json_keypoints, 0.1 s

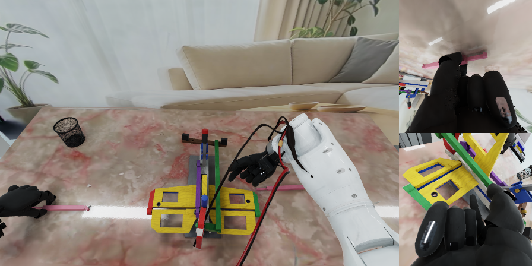R 456 -116 121, -1 99 -10, 5 10 99, 31, tips -3 -135 191, 8 -168 187, -26 -133 97, -14 -131 88, 7 -125 77. L 398 471 9, 2 -38 -93, 100 0 2, 11, tips -34 140 188, -30 144 180, -41 124 94, -31 126 85, -12 122 85. Camera 96 -12 689, 68 -1 -73, 0 -100 1
{"right": {"points": [456.7, -235.2, 133.0, 454.6, -118.5, 95.4, 456.9, -113.3, 145.9], "thumb": [-2.7, -135.2, 190.6], "index": [7.9, -167.9, 186.5], "middle": [-26.1, -133.2, 96.6], "ring": [-13.6, -130.6, 87.8], "little": [7.3, -125.0, 77.0]}, "left": {"points": [396.6, 516.3, 120.1, 413.7, 470.9, 9.4, 383.1, 470.8, 8.9], "thumb": [-33.8, 139.8, 188.5], "index": [-30.1, 143.6, 179.9], "middle": [-40.7, 123.7, 93.6], "ring": [-30.6, 125.7, 85.2], "little": [-12.0, 122.4, 84.7]}}

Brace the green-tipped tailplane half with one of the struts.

{"right": {"points": [456.6, -235.0, 133.1, 454.4, -118.5, 93.9, 456.8, -112.9, 147.5], "thumb": [-2.3, -135.5, 190.4], "index": [8.1, -167.4, 186.3], "ring": [-13.7, -130.7, 87.8]}, "left": {"points": [396.2, 514.4, 132.0, 407.1, 469.7, 20.7, 387.1, 469.7, 20.6], "thumb": [-34.1, 139.5, 188.6], "index": [-30.4, 144.3, 180.3], "ring": [-30.7, 125.8, 85.1], "little": [-12.0, 122.5, 84.7]}}
